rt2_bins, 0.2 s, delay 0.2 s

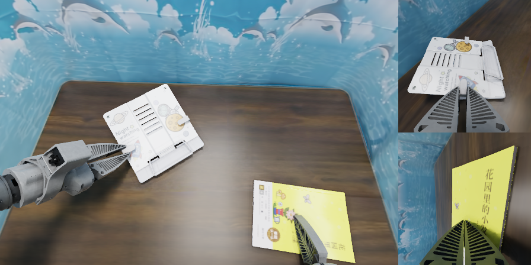R 354 -309 15, 86 1 -51, -51 -1 -86, 0. L 505 160 56, 54 -40 -74, -77 -60 -24, 15. Camera 334 -60 563, 43 2 -90, 4 -100 -1

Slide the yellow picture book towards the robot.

0 115 128 128 128 128 128 255 132 143 126 122 134 156 255
